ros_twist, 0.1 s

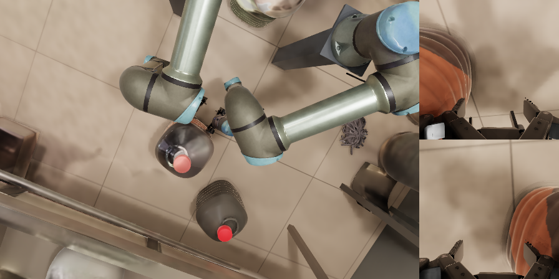R -469 -77 124, -12 20 -97, -98 13 15, 88. L -449 6 171, -11 -42 -90, 98 -19 -4, 86. Camera -314 85 1531, -18 -14 -97, 43 -90 5

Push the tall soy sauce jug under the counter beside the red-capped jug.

right_twist: {linear: {x: 0.035, y: -0.007, z: -0.020}, angular: {x: -0.01, y: -0.02, z: 0.00}}
right_gripper: {position: 0.088}
left_twist: {linear: {x: 0.037, y: 0.003, z: -0.014}, angular: {x: 0.00, y: -0.06, z: 0.02}}
left_gripper: {position: 0.087}
